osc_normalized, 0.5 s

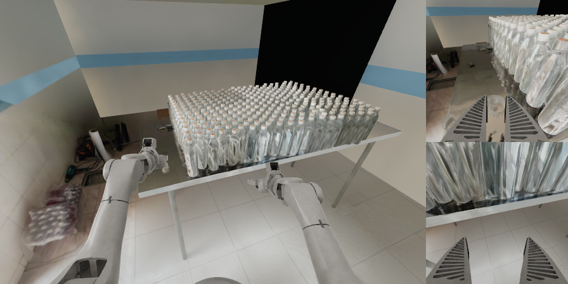R 517 -220 27, 76 1 -66, 2 -100 0, 119. L 584 288 130, 83 4 -55, 5 -100 0, 37. Base. Camera -106 24 675, 84 0 -55, 0 -100 -1

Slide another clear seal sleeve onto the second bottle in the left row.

[0.000, 0.000, 0.000, 0.000, 0.000, 0.000, -0.98, 0.245, -0.372, 0.702, 0.005, -0.004, -0.294, 0.40, 0.000, 0.000, 0.000]
